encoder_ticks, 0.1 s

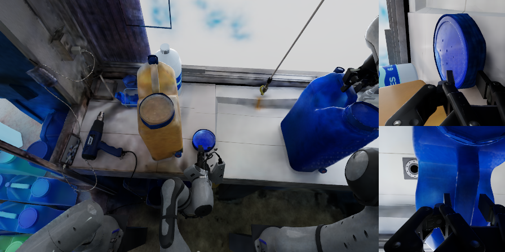R joints -14 16 -8 -80 2 88 -23, 570 -591 387, -12 5 -99, -1 100 5, 46. L joints 42 -89 -122 -131 -55 174 -150, 409 -34 26, 89 5 -46, -46 -2 -89, 38. Camera 57 7 1034, 44 2 -90, 6 -100 1
1889,2225,1962,1140,2071,3046,1787,46,2528,1034,661,562,1422,4030,343,38

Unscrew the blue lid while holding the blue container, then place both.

1886,2229,1963,1196,2073,2993,1788,58,2454,1064,693,510,1428,3985,348,38
